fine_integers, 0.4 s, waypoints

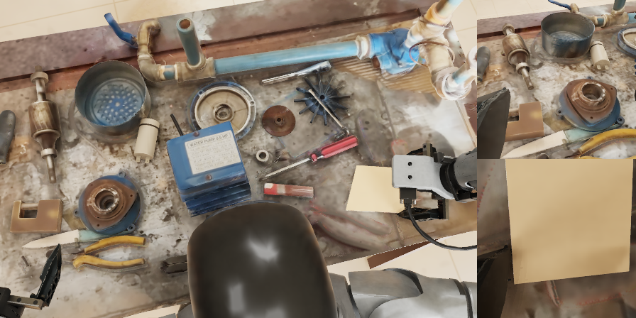R 163 -280 15, 17 35 -92, 96 -28 7, 80. L 159 284 157, 90 -34 -28, -34 -94 4, 80. Camera 8 33 768, 33 -7 -94, -21 -98 0
16328,-27962,1523,-23221,-17670,-5309,7980,15922,28380,15728,23080,-3699,17125,7980

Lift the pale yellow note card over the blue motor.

16889,-28001,1208,-22885,-17439,-4789,7980,15922,28376,15734,23081,-3705,17127,7980
